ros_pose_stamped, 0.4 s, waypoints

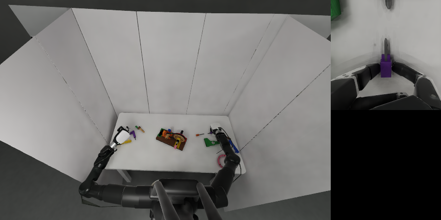R 599 -422 7, 2 -11 -99, 98 18 0, 15, tips -7 131 175, -5 168 175, -9 119 109, -35 125 113, -59 129 105. L 497 380 228, 91 24 -33, 34 -90 29, 32, tips 8 122 181, 8 177 179, 12 121 112, 39 124 115, 64 129 106. Camera -107 55 1200, 64 -1 -77, 1 -100 1
right_pose: {position: {x: 0.5985, y: -0.4220, z: 0.0065}, orientation: {x: 0.639, y: 0.767, z: -0.035, w: 0.045}}
right_gripper: {position: 0.0154}
right_thumb: {thumb_x: -0.0070, thumb_y: 0.1313, thumb_z: 0.1750}
right_index: {index_x: -0.0052, index_y: 0.1681, index_z: 0.1753}
right_middle: {middle_x: -0.0089, middle_y: 0.1188, middle_z: 0.1086}
right_ring: {ring_x: -0.0346, ring_y: 0.1251, ring_z: 0.1131}
right_little: {little_x: -0.0587, little_y: 0.1288, little_z: 0.1054}
left_pose: {position: {x: 0.4966, y: 0.3799, z: 0.2285}, orientation: {x: 0.783, y: 0.226, z: 0.579, w: 0.016}}
left_gripper: {position: 0.0320}
left_thumb: {thumb_x: 0.0080, thumb_y: 0.1222, thumb_z: 0.1810}
left_index: {index_x: 0.0080, index_y: 0.1774, index_z: 0.1790}
left_middle: {middle_x: 0.0118, middle_y: 0.1214, middle_z: 0.1120}
left_ring: {ring_x: 0.0389, ring_y: 0.1244, ring_z: 0.1152}
left_little: {little_x: 0.0640, little_y: 0.1291, little_z: 0.1058}

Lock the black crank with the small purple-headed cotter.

right_pose: {position: {x: 0.5967, y: -0.4216, z: 0.0313}, orientation: {x: 0.642, y: 0.764, z: -0.036, w: 0.044}}
right_gripper: {position: 0.0000}
right_thumb: {thumb_x: -0.0070, thumb_y: 0.1312, thumb_z: 0.1751}
right_middle: {middle_x: -0.0089, middle_y: 0.1188, middle_z: 0.1084}
right_ring: {ring_x: -0.0345, ring_y: 0.1251, ring_z: 0.1129}
left_pose: {position: {x: 0.4966, y: 0.3799, z: 0.2286}, orientation: {x: 0.783, y: 0.226, z: 0.580, w: 0.016}}
left_gripper: {position: 0.0383}
left_thumb: {thumb_x: 0.0080, thumb_y: 0.1222, thumb_z: 0.1809}
left_index: {index_x: 0.0080, index_y: 0.1770, index_z: 0.1790}
